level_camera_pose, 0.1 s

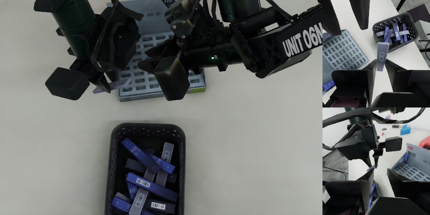R -14 642 366, -85 51 14, 36 37 86, 32. L -85 691 348, 28 91 -29, -46 -14 -87, 18. Camera 838, 1 92 40, 100 -1 0
R497660342415551514536537586032 L479673337528591471454486413018

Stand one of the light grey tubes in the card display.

R497660340415550513535537586033 L479672339528590468461480410000
